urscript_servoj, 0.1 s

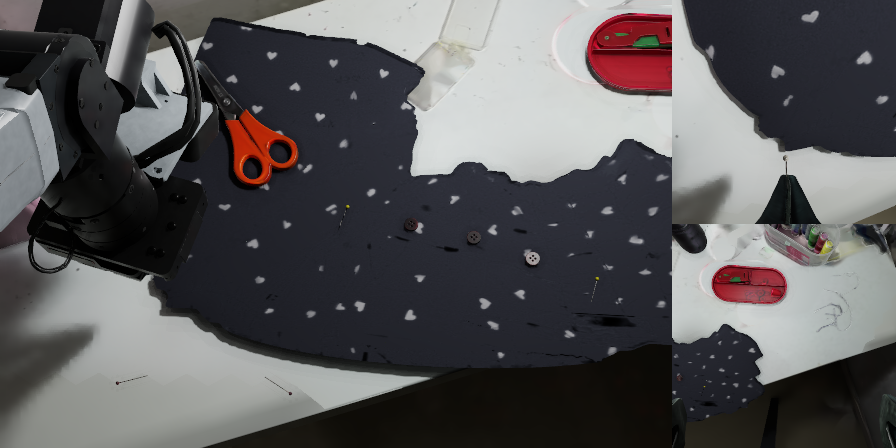R joints -12 77 99 -84 -6 -12, 279 -271 312, 47 1 -88, 3 -100 0, 98. L joints -6 84 54 -60 0 11, 234 205 74, 1 0 -100, -29 -96 0, 0. Camera -1 3 708, 38 10 -92, 3 -100 -9
servoj([-0.2099, 1.3524, 1.7212, -1.4580, -0.1131, -0.2168]) # right
rq_move(0) # right
servoj([-0.1037, 1.4604, 0.9397, -1.0434, -0.0025, 0.1906]) # left
rq_move(255) # left

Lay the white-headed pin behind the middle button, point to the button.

servoj([-0.2510, 1.5384, 1.0210, -1.0710, -0.0032, 0.0156]) # left
